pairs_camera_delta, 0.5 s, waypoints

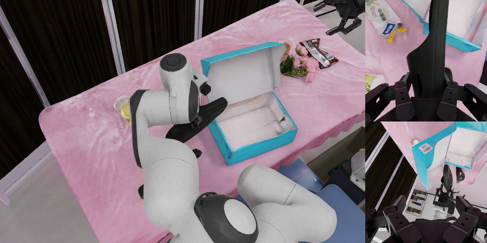R 451 -326 1163, -83 42 36, 34 91 -25, 85. L 17 -10 1205, 13 43 89, 71 59 -39, 50. Camera 1213, 0 -55 -84

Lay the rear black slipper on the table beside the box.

R: position x=+0 y=+0 z=+0 grip=+1 | L: position x=-63 y=+30 z=-2 rotation rx=+1.1 ry=+3.0 rz=+1.9 grip=-39
